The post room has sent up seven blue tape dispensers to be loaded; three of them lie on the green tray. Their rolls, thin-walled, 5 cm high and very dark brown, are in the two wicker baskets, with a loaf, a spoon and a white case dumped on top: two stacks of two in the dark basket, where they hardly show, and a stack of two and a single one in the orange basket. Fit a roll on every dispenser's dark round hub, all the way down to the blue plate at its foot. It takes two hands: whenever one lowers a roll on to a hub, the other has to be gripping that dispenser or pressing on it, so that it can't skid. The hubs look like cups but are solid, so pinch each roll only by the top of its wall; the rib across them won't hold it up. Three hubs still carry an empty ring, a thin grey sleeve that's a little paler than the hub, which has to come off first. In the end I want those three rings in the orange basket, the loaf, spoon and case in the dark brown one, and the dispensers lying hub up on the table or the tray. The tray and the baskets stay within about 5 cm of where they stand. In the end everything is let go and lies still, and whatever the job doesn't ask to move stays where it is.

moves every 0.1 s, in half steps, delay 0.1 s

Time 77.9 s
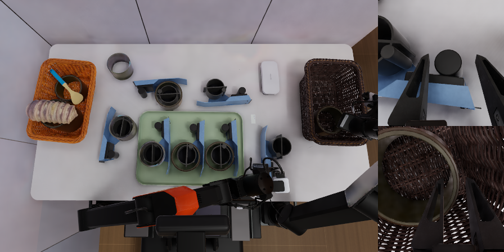C579 R629697292511596525592500460014 L572700250581556517510516402038

R500500500500500500491 L500502500500500500469
L500502496500500500475
L500502496500500500475
L499502497500502500475
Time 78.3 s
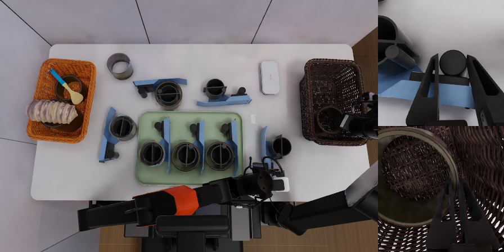C579 R629697292511596525592500460005 L572700250581555518510516402027

R500482500
R500464500
R502440501
R503424503
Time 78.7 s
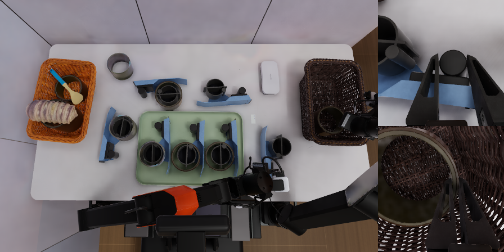C579 R629693291510597524592500460005 L572700250582555518510516402027

R503416503
R503446503
R494452499
R483444490
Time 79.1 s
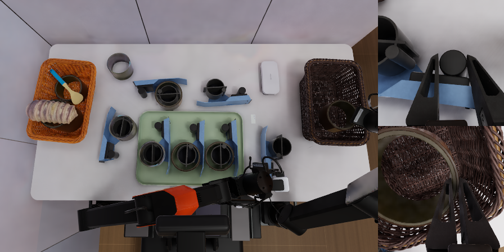C579 R629680292511596525592499460005 L572700250582555517510516402027

R479432493
R462446487503492497496
R444468478503486499496
R431484468500486500496
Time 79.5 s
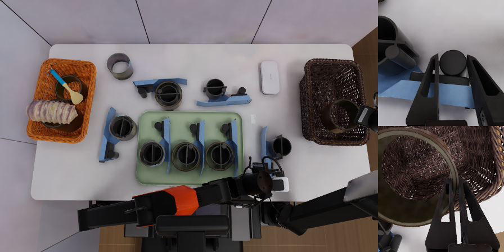C579 R624671290510596525593500462005 L572700250582555517510516402027

R429488463501486498496
R428490465503486499496
R428490465503488499496
R430492465503488499496
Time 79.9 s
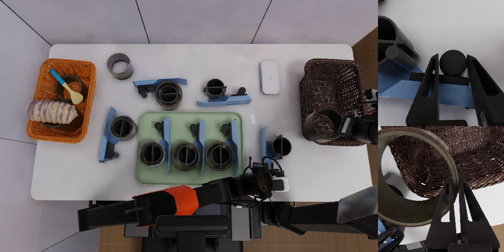C579 R610670283507597525596500471005 L572700250582555517510516402027

R430492465503486497496
R430494465503486497496
R430494465503486499496
R439506470503488499496
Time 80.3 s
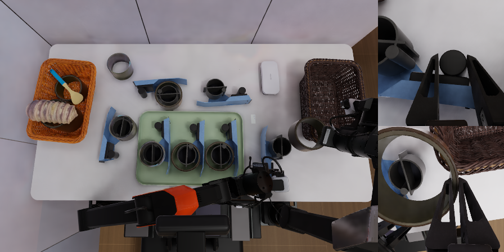C579 R597670277506597525598499479005 L572700250582555517510516402027

R450518475503488499496
R466528482502492501496
R479532488
R490530493
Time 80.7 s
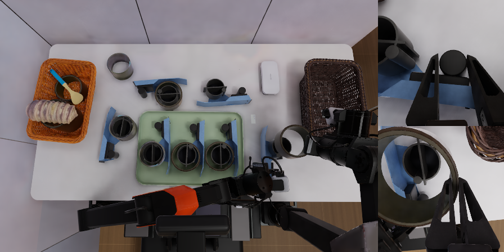C579 R588674273504596526599500485005 L572700250582555517510516402027

R495528496
R499522497
R499518497
R500514500
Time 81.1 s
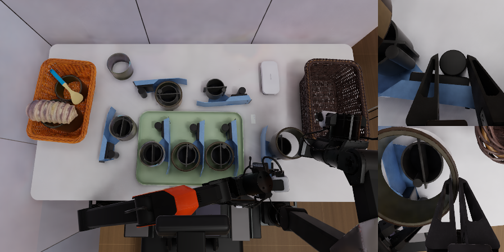C579 R587679273504596526599500485005 L572700250582555517510516402027

R500514500
R500514500
R500514500
R500510500
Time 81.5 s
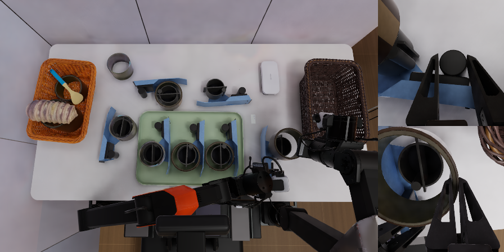C579 R587683273504596526599500485005 L572700250582555517510516402027

R500510500
R500504500
hold
hold
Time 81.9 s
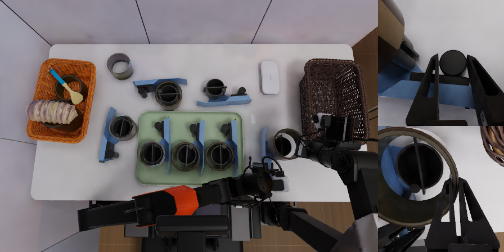C579 R587684272504597526599500485005 L572700250582555517510516402027

hold
R503510499
R506524496
R504536495
R503540497
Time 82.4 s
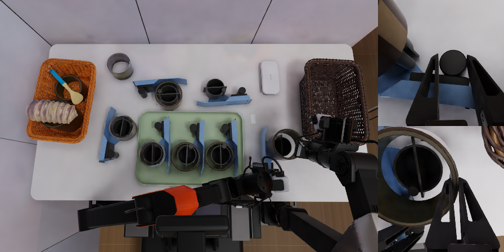C579 R588687273504596527599500485005 L572700250582555517510516402027

R501536498
R502530496
R501524498
R501522498
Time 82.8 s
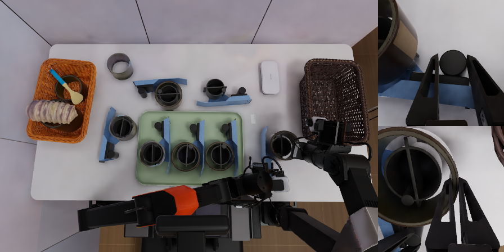C579 R588693272504596527599500485005 L572700250582555517510516402027

R501518498
R501518498
R500516500
R500516500
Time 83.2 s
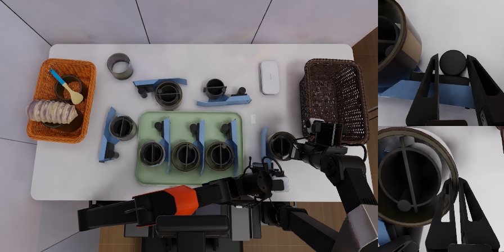C579 R588697272504596527599500485005 L572700250582555517510516402027

R500516500
R500514500
R500510500500500500514
R500504500500500500508
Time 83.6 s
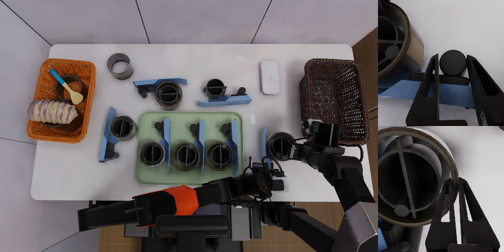C579 R588699272504596528599500485006 L572700250582555517510516402027

hold
hold
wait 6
L500500500500500500515
L500500500500500500515
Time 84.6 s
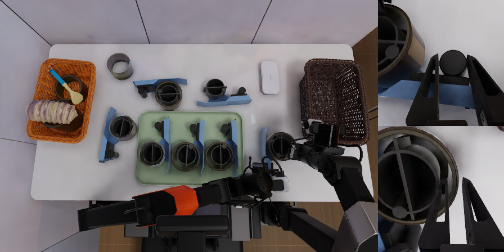C579 R588699272505596528599499485013 L572700250582555517510516402027

L501500498500500500512
hold
L500498504
L500498504
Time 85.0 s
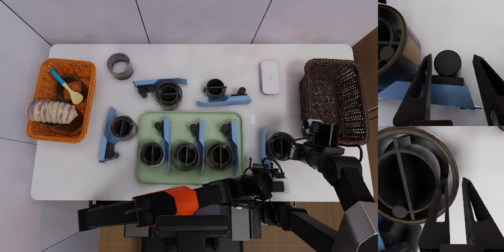C579 R588699272505596528599500485013 L572700249582556516509516402040

L500498504
R502486501 L500486504
R502472501 L501470503
R501450503 L501446503
R501436503 L504422502
R499424511 L491422505500496496500
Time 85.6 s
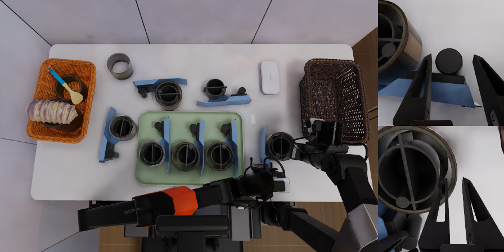C579 R588694271504597525599500485013 L571699249578560516508516402040

R499420517 L480422510500494491500
R498430519 L476434509500496491500
R494466541507498499509 L460446515499492493505
R488494563510496498509 L445458519496490494505
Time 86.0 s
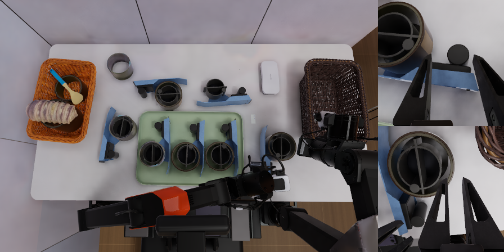C579 R587681274504596528599500485014 L566693251577561519512515402041

R485512575510494498513 L434460522496488494506
R485518575510494498509 L434454524497488492500
R487520576510496498512 L434450522498488490505
R485520575508496497508 L434452524498488490500
